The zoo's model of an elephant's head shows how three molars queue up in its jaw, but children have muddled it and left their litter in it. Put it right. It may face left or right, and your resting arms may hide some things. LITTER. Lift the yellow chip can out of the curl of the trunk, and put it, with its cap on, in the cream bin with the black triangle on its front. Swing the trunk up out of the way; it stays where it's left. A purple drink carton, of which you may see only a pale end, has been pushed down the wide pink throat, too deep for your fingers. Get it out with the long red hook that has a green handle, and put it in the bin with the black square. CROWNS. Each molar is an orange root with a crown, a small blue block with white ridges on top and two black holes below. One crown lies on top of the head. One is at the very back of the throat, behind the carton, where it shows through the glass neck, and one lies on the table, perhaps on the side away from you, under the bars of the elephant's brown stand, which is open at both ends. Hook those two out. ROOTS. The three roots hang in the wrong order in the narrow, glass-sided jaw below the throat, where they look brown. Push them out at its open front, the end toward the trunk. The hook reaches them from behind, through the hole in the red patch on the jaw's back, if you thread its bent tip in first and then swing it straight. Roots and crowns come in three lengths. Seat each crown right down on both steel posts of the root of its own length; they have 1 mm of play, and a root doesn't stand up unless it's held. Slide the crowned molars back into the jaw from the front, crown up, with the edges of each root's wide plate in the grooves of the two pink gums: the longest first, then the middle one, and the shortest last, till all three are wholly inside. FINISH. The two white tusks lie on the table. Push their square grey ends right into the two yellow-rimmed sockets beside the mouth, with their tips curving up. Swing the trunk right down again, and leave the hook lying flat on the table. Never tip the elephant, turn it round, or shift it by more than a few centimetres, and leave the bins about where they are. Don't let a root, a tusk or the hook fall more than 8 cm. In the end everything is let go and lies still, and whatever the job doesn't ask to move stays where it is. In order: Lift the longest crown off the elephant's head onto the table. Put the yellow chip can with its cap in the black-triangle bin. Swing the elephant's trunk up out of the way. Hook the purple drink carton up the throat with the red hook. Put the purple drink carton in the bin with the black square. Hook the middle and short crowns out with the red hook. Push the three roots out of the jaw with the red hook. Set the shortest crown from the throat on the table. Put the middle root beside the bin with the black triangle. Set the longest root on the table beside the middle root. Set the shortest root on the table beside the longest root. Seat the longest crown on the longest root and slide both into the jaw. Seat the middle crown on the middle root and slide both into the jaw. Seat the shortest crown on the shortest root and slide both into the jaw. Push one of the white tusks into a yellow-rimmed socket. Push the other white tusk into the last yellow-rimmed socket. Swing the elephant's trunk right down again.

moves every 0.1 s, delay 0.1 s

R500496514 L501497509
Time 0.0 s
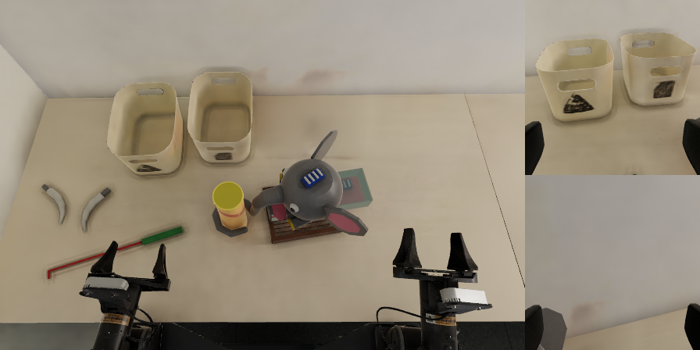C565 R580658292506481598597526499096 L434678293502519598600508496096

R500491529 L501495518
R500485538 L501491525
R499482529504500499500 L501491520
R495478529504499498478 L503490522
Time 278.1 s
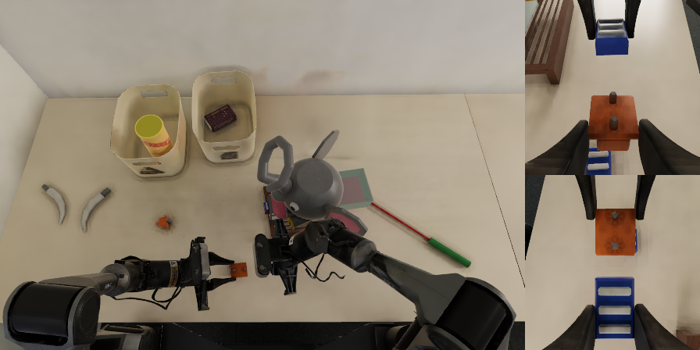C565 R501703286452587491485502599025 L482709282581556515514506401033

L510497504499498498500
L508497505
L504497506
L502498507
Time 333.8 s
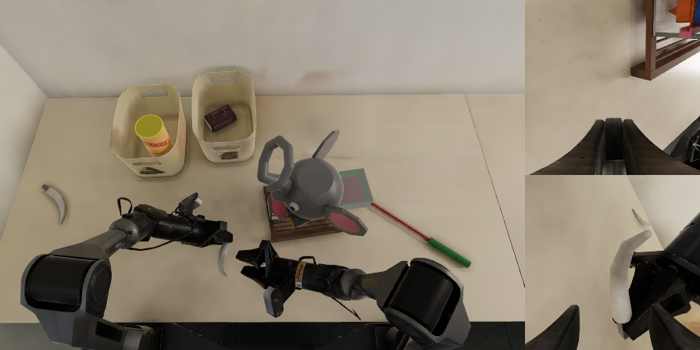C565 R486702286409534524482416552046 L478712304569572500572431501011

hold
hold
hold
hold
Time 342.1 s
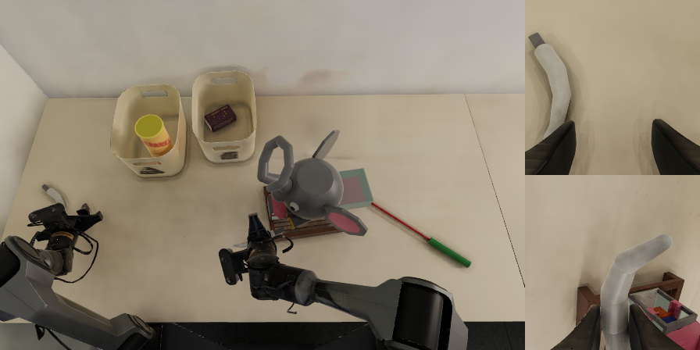C565 R497704301496586550477450584018 L368721328470561573594504535051

R502499504 L488494504507501499500
R502499503 L490495504506501499500
R501499502 L492495503506501499500
L492496503506501499500
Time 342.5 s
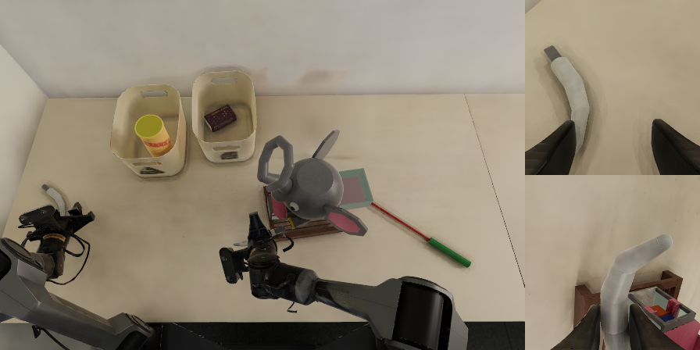C565 R497704301496586551477450584018 L363720328470557577594502535051

L492496503506501499500
L492495503506501499500
L496495503504501499500
L499496503503500499500
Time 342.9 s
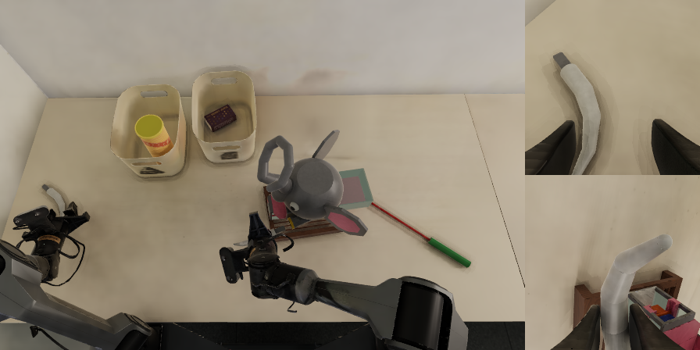C565 R497704301496586551477450584018 L360720328471554579594500534051

L501497502
L501498502
L500498502
L501497502
L501498502
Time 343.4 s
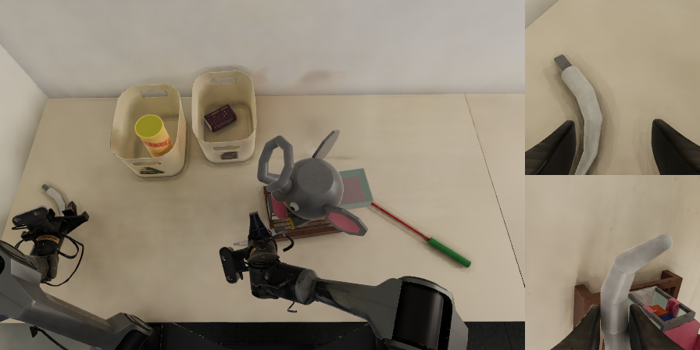C565 R497704301496586551477450584018 L360719329471553580594500534051

hold
hold
hold
hold
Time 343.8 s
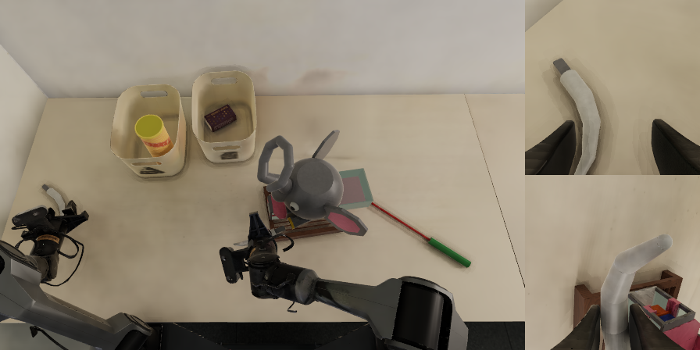C565 R497704302496586551477450584018 L360719329472552580594499534051

R501499501 L492505502
R503499503501499501490 L486509504500498500500
R503499503 L486509505
R505499502 L488509506500499501488
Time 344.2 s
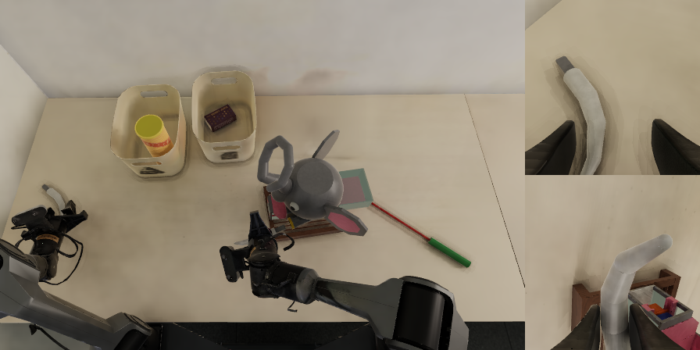C565 R498703302496586551478449583018 L358721330471552580594498535051

R505501501 L491509506500499501488
R505502500 L493508507500500501494
R504503500 L495505505
R504503499 L497504506
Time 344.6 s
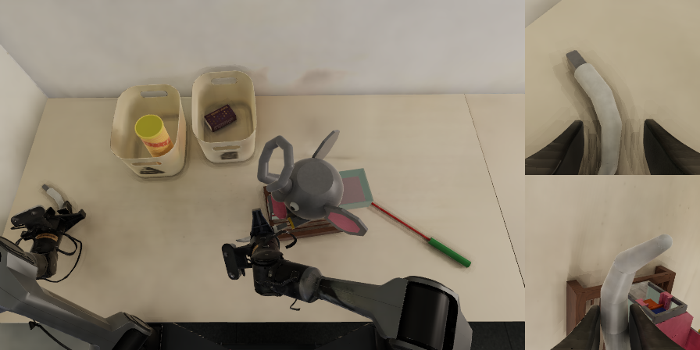C565 R499703303496585552479448583018 L355724331470553579593497537040

R504503499 L498504506
R504502499 L499505507
R504502500 L499505508
R504503499 L499504507
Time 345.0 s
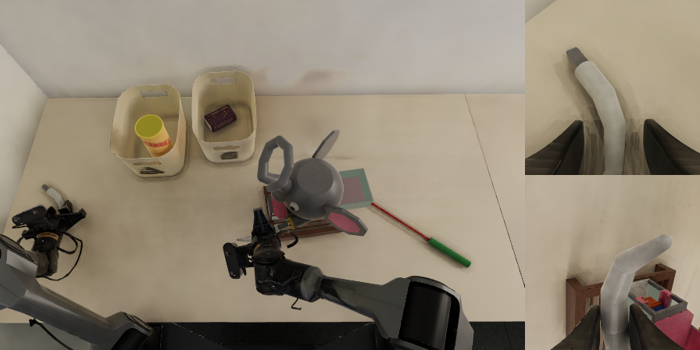C565 R499702304496585552479448583018 L354727333470553579593497537040

R503503499 L499501505
R502503498 L500500503
R502503498 L500499503
R502503498 L500499503
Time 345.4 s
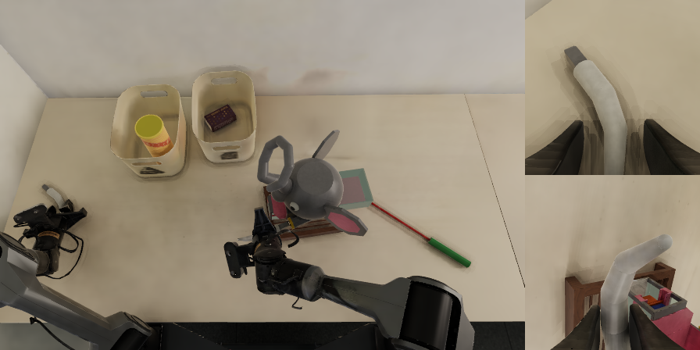C565 R500702304496585552479448583018 L354728333470553579593497537040

R501502498 L500499502
R501501499 L501499502
L501499502
hold
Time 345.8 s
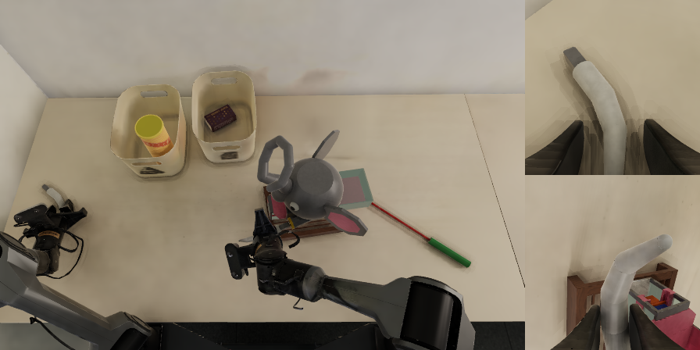C565 R500703303496586552478449583018 L354728334470553580593498537040

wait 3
R502500501
R504500502
R505500503
R506500503
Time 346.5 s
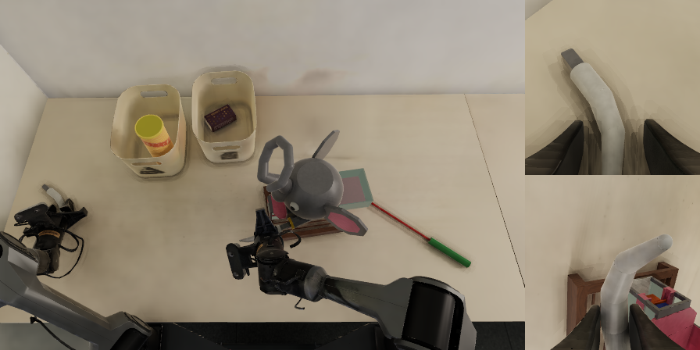C565 R501703304495586551478449583018 L354727334470552580593498536040

R508500503
R509500504500500500490
R510501504
R510501504
